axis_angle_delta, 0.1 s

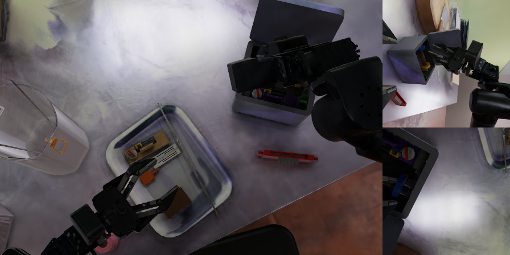R 457 -195 141, 36 16 -92, 93 -4 36, 23. L 290 55 193, 40 -90 -18, -91 -41 0, 53. Camera 206 25 1006, 19 -5 -98, -26 -97 0

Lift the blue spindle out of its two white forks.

right position: -0.1 -0.6 -0.1; rotation: -0.39 -0.15 0.91 23.1; gripper: 3.2
left gripper: 5.4
